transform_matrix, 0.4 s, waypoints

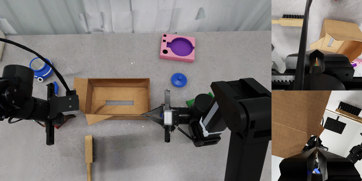R 300 -77 135, 13 99 -1, -93 12 -34, 3. L 311 146 176, 2 -49 -87, 100 3 0, 0. Camera 139 -20 740, 38 -6 -92, -12 -99 1
right matrix: 0.334 -0.933 0.133 0.300 -0.056 0.121 0.991 -0.077 -0.941 -0.338 -0.012 0.135; gripper: 0.003
left matrix: -0.026 1.000 0.018 0.311 0.871 0.031 -0.491 0.146 -0.491 0.003 -0.871 0.176; gripper: 0.000

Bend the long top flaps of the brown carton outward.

right matrix: 0.327 -0.937 0.126 0.300 -0.052 0.115 0.992 -0.077 -0.944 -0.331 -0.012 0.135; gripper: 0.000
left matrix: 0.003 1.000 0.000 0.304 0.882 -0.003 -0.472 0.104 -0.472 0.001 -0.882 0.129
